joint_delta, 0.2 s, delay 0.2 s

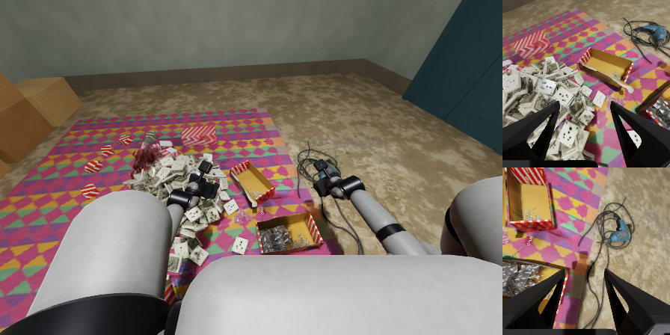R joints 1 28 -10 -99 -2 43 -15, 571 -256 297, 63 6 -77, 39 -88 26, 63. L joints 10 29 -1 -104 4 29 -20, 566 250 314, 75 -23 -62, -38 -92 -12, 82. Torso joints 200. Base. Camera 65 59 930, 70 1 -72, 0 -100 -1

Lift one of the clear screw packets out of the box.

R469561394483460511423501 L556587498425523413403499 B500500500
